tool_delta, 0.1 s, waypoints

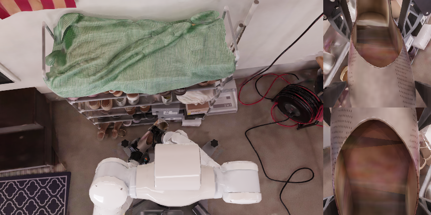R -36 1448 335, -49 81 33, -56 -58 59, 64. L -97 1442 264, 26 61 75, 52 57 -64, 87. Camera 1362, 1 95 32, 100 -1 0

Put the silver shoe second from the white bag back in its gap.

R499500500500500500461 L506500509500500500501
